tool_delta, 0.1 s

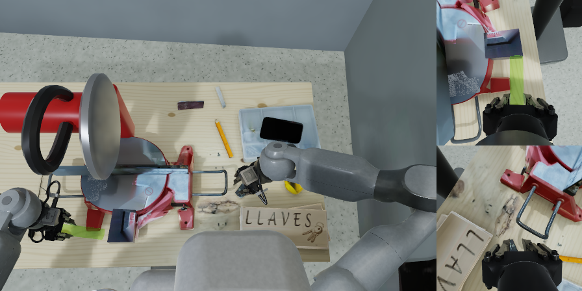R 87 1209 319, -28 96 0, -50 -14 86, 30. L -426 1161 171, 14 99 -2, -13 0 -99, 32. Camera 1294, 2 93 36, 100 -2 0

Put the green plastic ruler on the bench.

R500500500500500500499 L465523516500500499468
